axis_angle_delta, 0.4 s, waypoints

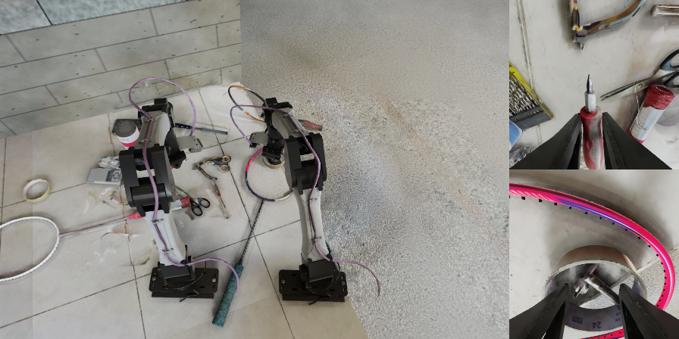R 452 -81 22, -1 -1 -100, 95 -32 0, 45. L 362 255 101, 0 0 -100, -86 -51 1, 18. Camera -176 -6 970, 51 0 -86, 2 -100 2

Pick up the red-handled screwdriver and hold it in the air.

right position: -0.2 0.0 0.5; rotation: 0.11 0.99 0.00 0.5; gripper: 4.4
left position: 0.0 0.0 0.0; gripper: 0.0
